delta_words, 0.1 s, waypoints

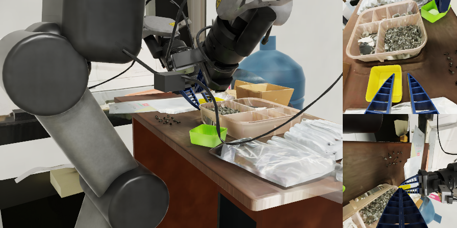R 67 172 863, -29 67 68, -26 -74 62, 0. L 91 246 989, 40 64 -66, -90 13 -42, 26. Camera 267, 0 26 96, 100 0 0

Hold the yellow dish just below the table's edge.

R right 0 tipaway 0 L up 1 tipaway 0 close 26
